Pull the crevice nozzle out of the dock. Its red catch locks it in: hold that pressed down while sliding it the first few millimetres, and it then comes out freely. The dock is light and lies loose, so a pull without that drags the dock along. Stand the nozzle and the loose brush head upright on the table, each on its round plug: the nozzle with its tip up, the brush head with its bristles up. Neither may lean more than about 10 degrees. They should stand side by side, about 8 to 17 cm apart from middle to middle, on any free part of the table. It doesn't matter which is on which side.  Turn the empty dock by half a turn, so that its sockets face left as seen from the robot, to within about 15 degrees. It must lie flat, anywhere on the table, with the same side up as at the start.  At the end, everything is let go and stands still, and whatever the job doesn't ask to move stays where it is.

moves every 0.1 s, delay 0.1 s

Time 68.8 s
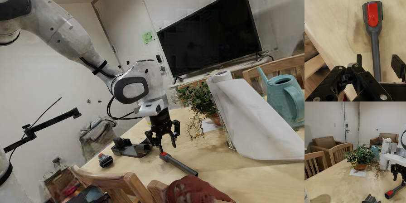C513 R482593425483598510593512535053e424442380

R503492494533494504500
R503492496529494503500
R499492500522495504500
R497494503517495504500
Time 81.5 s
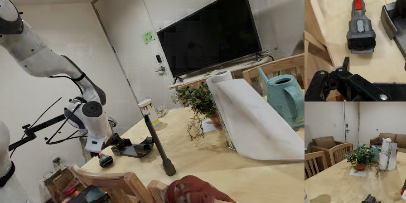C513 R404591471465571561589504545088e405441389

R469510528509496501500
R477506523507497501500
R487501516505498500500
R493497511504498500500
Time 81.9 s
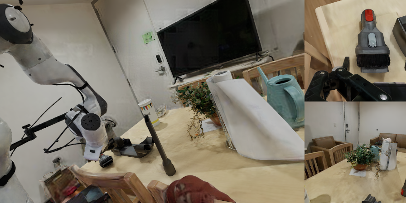C513 R395595477463566565588502548088e404446395

R496495508504498500500
R497493506503498500500
R497493505503499501500
R497494505503499501500
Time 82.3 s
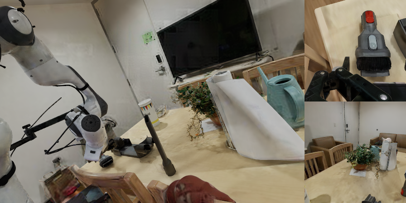C513 R395596479463566566588501548088e404447397

R497494504503499501500
R497494504503499501500
R497494504503499500500
R497494504503498500500
R497494504503498500500
R497494504503498501500
R497494504502498501500
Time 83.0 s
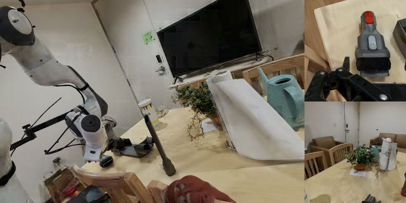C513 R395596479463565566588501548088e404447397

R497494503
R497494503
R497494503
R497494503
R497494503
R497494503
R498495502
R499496501
R499497500
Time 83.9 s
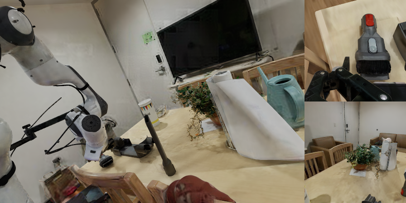C513 R394595480462564566587501549088e404447397

R499497500
R500497499
R500497499
R499500502
R498502504
R496509510501501500500
R493515515
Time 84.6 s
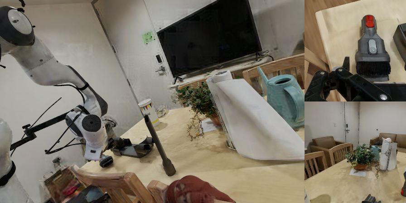C513 R394595480462564567587501549088e404447397

R492522518
R491525519500502500500
R493526516
R494525513
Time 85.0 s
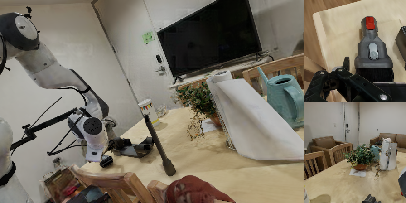C513 R392599484462563567587501549088e404451401

R496523511
R497521510
R499518508
R500517507
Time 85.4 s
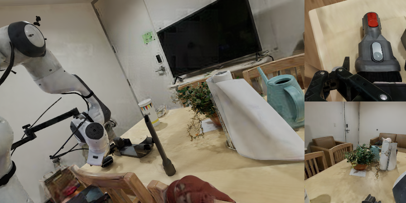C513 R390604487461564567587502549088e404455405

R501512505
R501508503
R502504502
R502502502
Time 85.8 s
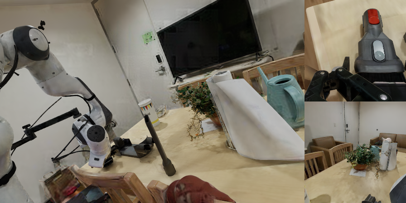C513 R389607488461564567587502549088e404458407

R502501501500501498460
R502500501500501498460
R502501500500501498460
R502501500500501499460
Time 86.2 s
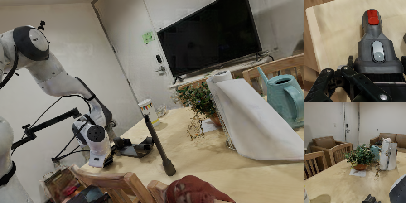C513 R389607488461563567587502549076e404458407

R502501500500501499460
R502501500500501499460
R504498498500501499460
R505495495
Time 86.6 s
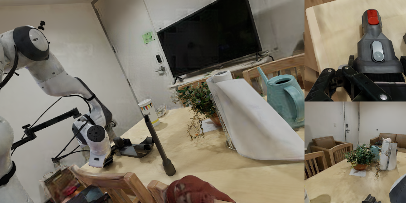C513 R389607488461563567587502549075e404458407

R508486488
R511478481
R515466472
R516455465
R520449461496501499490
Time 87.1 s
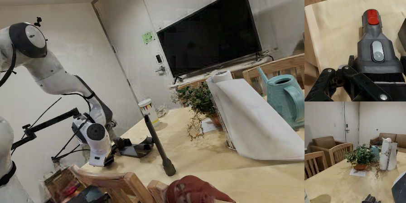C513 R393605485463564567588501548075e404455404

R524446458493502499490
R530448455487504497490e495451443
R534450454482506496490e492454442
R535455454477507494490
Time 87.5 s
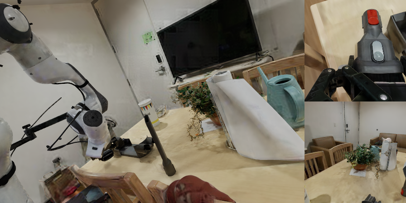C513 R401594476465570562588503547075e404444394

R533459457476508494490
R522468467482506495490
R518474470483506495490
R514482475486506495490
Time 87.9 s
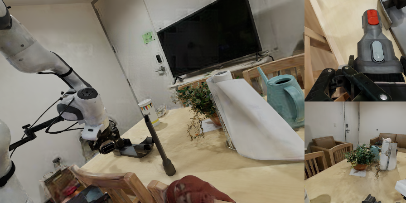C513 R410584467471584546591508541075e402436382

R517483474484506495490
R515484478487506495490
R517482477485507495490
R516483478487507495490
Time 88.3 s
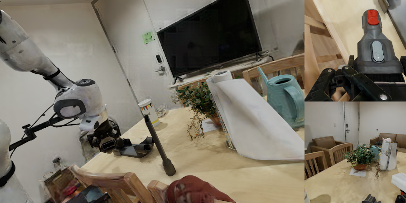C513 R414582461476591533592511537075e400433377

R516480476484507494490
R511482478487506496490
R516479474482507495490
R521477470478508495490
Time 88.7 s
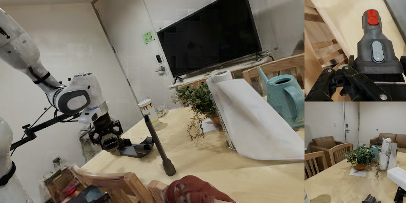C513 R420579456483597519595511530075e400431373

R528477468473509493490
R534478471472510493490
R539482475471510492490
R542487478470510491490
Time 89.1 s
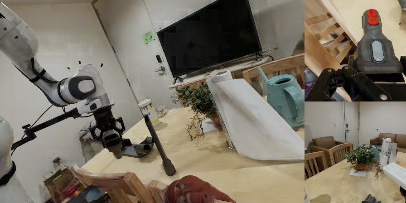C513 R428575444489599492597512520075e401430370

R543493482470509491490
R544500486470509491490
R543506492471508491490
R543511496473507492490
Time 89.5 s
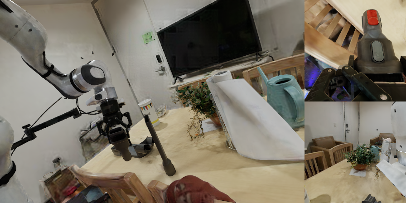C513 R440571435495593463599509507075e403434377

R539515502477505493490
R535517506480504494490
R528518508485503495490e500538549
R522517509489502496490e495534541
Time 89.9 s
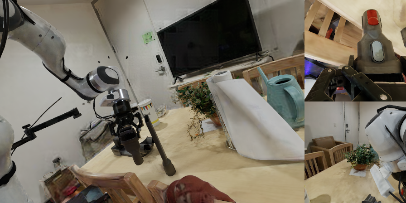C513 R450575433497582443600504500075e406442391

R513516510493501497490
R504515510497500499490
R500514508
R499513506e490512514
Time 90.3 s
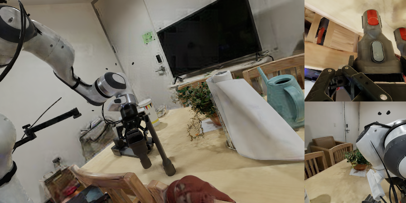C513 R454581433499578437600500499075e406450400

R499512505e488510512
R499511506
R499510507
R499509507
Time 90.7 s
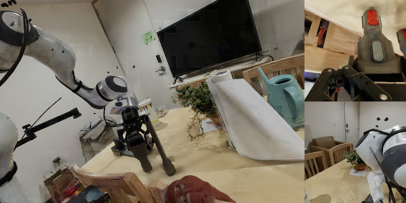C513 R453584432498576436600500497075e403452402

R500506507503499501490e491505506
R501504507503499501490e492503504
R501503508503499501490
R500503509503498501490
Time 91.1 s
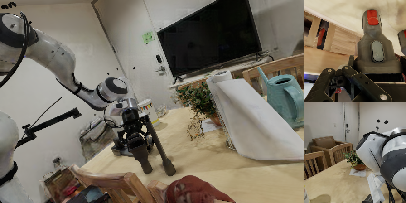C513 R453585432498576435600500497075e402453404

R500503509503498501490
R501503508503498501490
R501503508503499501490
R502503508503499501490
R501503508503499501490
R501502508503498501490
R501502509503498501490
R501502509503498501490
R501502509503499501490
R501502509503499501490
R501502509503499501490
R501502508503499501490
R501502508503499501490
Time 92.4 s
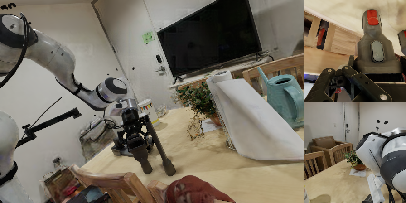C513 R453585432498576435600500497075e401454404

R501502507503499501490
R501502507503498501490
R501502506
R501502506
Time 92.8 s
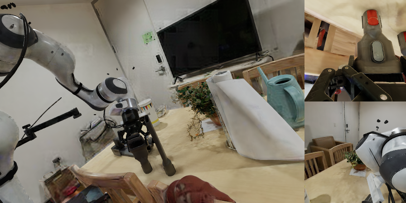C513 R453585433498577436600500498075e401454404

R500502505
R500502505
R500502505
R500502505
R500501502
R500499500
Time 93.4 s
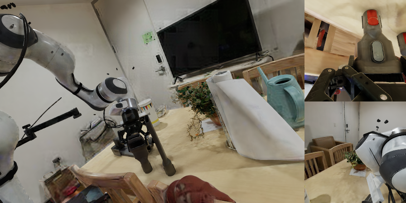C513 R453586433498577436600501498075e401454404

R500499499501500500514
R499498499501500500513e491500501
R499498498501500500513e491500501
R498499498500500500508
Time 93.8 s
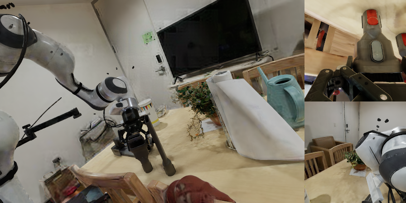C513 R454585434499578437600500498084e401454404

R497499501
R498499504
R499494514
R500490524
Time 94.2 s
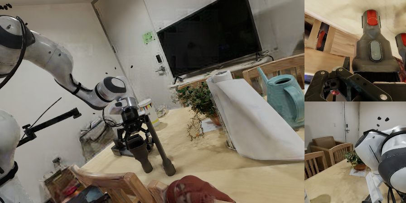C513 R454585435499578438600500499088e399454405

R498485536501500502500e494513511
R496482543501499502500e493515513
R491485548506495504500
R485488551511492506500
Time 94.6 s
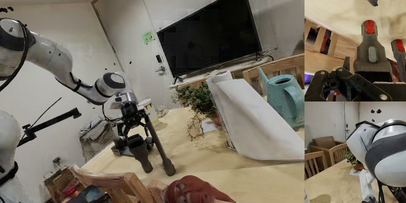C513 R453581445499581441600501500088e398455406

R477494552519489509500
R472498553526486511500
R466499554532484513500
R460497551535482515500
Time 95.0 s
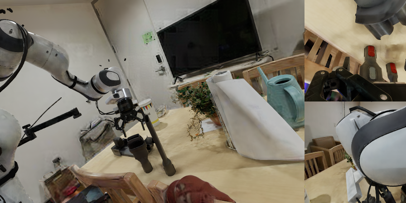C513 R448580463499591458599507513088e396455405

R457495547535482516475
R457494544535482516475
R458494542535482516476
R459494542535482515486
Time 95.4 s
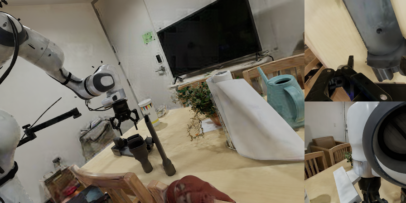C513 R437581482490599492593512535072e397449401

R460494541535482514495
R461494542535482513500
R465494538531483512500
R469495535528485510500
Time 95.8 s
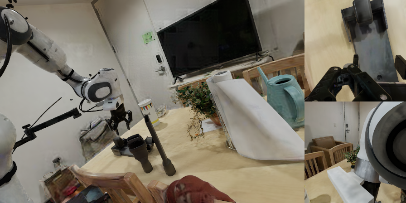C513 R425581498473593525582509556062e403448398

R477497526521488508500
R483499521516491506500
R490500515509495504500
R494500511505498502500
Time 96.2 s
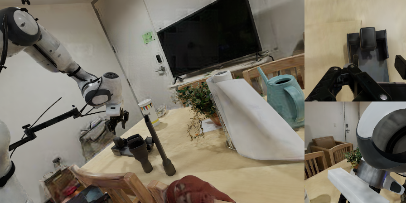C513 R419580504462584540574502567062e409449398

R495500508503499501500
R495499506
R495499505
R496500504
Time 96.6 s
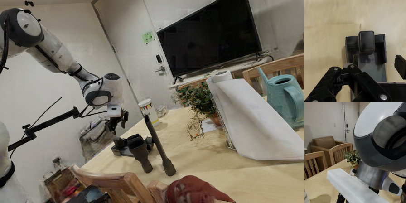C513 R418580506461582541573500568062e410450398

R497500504
R497500503
R497500503
R497500503
R496500503
R496500504
R497500503
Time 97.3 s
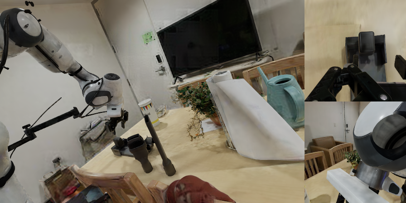C513 R418580506461582542573500568062e410450398

R499500502
hold
hold
R499500502
R499500502
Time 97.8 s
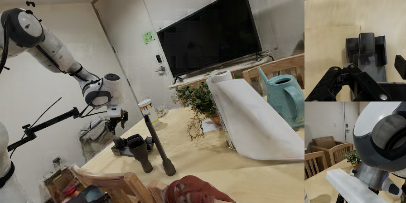C513 R418580506461582542573500568062e411450398

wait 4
R497504502
R494509505
R487518510499499500500
R482527515
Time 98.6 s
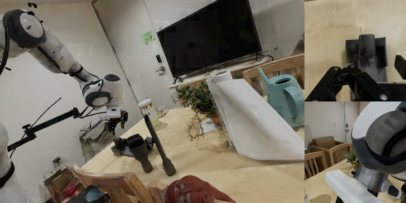C513 R416581507460581542573500568062e411451400

R480532518499498500500
R480535519
R483533517
R487529514
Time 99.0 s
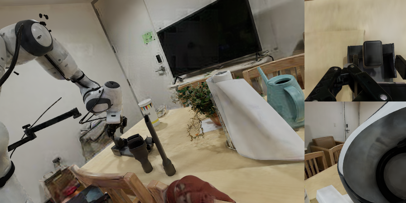C513 R411589511459582541572502569062e411457404

R492524511
R495519508
R498512506
R499506504
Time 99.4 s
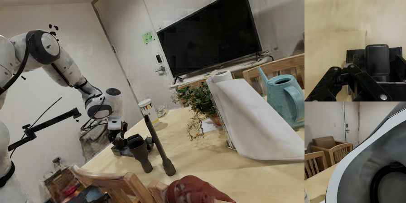C513 R408597514459582541572502569062e411463409

R499500503
R498497502
R498496501500499499460
R498496500500499499460
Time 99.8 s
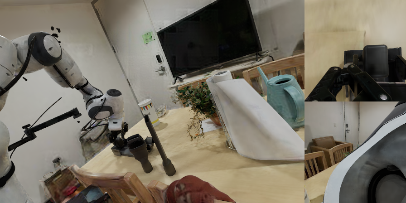C513 R408598515459581541572501569062e411464409

R498497499500499499460
R498498498500499499460
R498498498500499499460
R498498498499499499465
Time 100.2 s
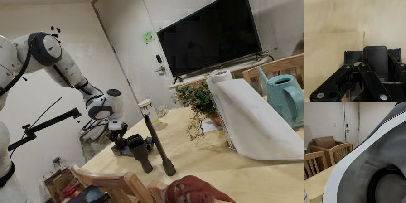C513 R408597515459581541572501569036e411464409

R498498498499499499465
R498498498499499499465
R498495498
R498491498
R498484497499497499490
R498476496499496499490
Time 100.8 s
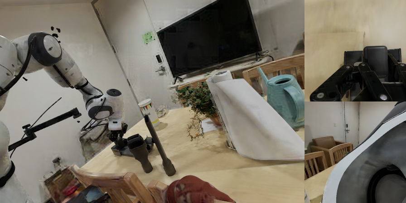C513 R408597515459581541572501569036e411464409

R498470491500489499490
R498466486499483500490
R498470479499473500490
R498475474499467500490
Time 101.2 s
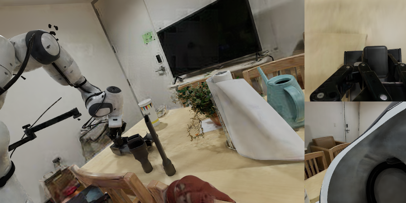C513 R407594515456582537564500576036e411463408

R501481470499463500490
R503485469499461500490
R507488467499460500490
R511490467499459500490
